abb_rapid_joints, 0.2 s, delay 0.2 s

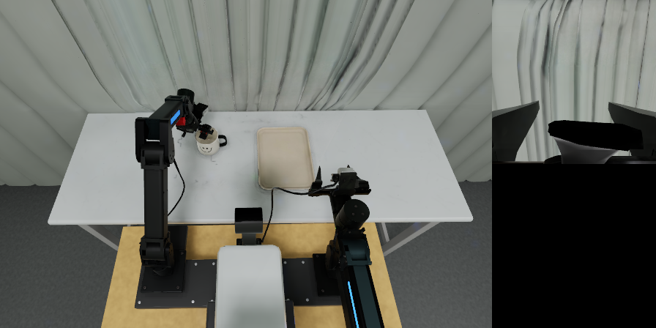R joints 0 0 0 -1 1 -1, 249 -251 254, 100 2 -6, -2 100 1, 84. L joints -3 140 110 -43 8 21, 528 216 65, 26 -14 -96, 42 91 -2, 57. Camera -188 -3 1000, 52 2 -85, 1 -100 -1
T_ROB_R: MoveAbsJ [0.0,0.0,-0.1,-0.9,0.7,-1.1], vmax, fine, tool0;
T_ROB_R: g_MoveTo 84.0;
T_ROB_L: MoveAbsJ [-3.2,139.6,109.8,-43.3,7.5,21.4], vmax, fine, tool0;
T_ROB_L: g_MoveTo 57.4;

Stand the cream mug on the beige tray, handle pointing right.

T_ROB_L: MoveAbsJ [-3.2,139.6,109.4,-42.6,7.0,21.0], vmax, fine, tool0;
T_ROB_L: g_MoveTo 57.3;
